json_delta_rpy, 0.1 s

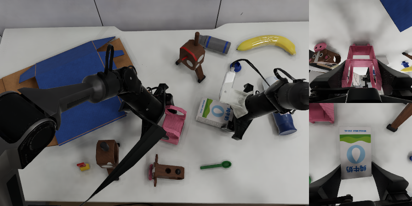R 301 -192 21, 13 38 -92, 95 -31 0, 70. L 263 -13 71, -15 -48 -86, 96 -30 -1, 74. Camera -11 -21 851, 40 5 -92, 1 -100 -5

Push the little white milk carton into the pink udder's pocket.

{"right": {"position": {"x": -0.5, "y": -1.3, "z": 0.0}, "grip": 0.69}, "left": {"grip": 0.33}}
